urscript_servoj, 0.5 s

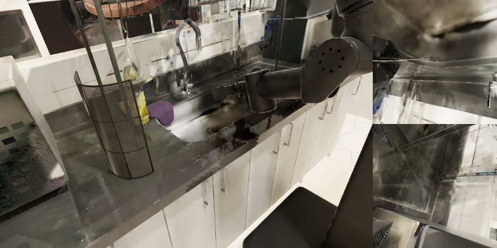R joints 34 -9 -60 -137 -4 39 75, 264 -452 278, 75 30 -60, 38 -93 1, 103. L joints 26 11 -3 -102 98 29 5, 349 74 67, 72 -58 -39, 42 -9 90, 4. Camera -272 788 462, 71 -47 -53, -60 -80 -10
servoj([0.5986, -0.1504, -1.0395, -2.3912, -0.0653, 0.6879, 1.3030]) # right
rq_move(0) # right
servoj([0.4573, 0.1986, -0.0528, -1.7811, 1.7120, 0.5133, 0.0944]) # left
rq_move(245) # left

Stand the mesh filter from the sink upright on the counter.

servoj([0.5139, 0.2782, -0.0724, -1.8933, 1.7959, 0.4505, 0.1291]) # left
rq_move(255) # left
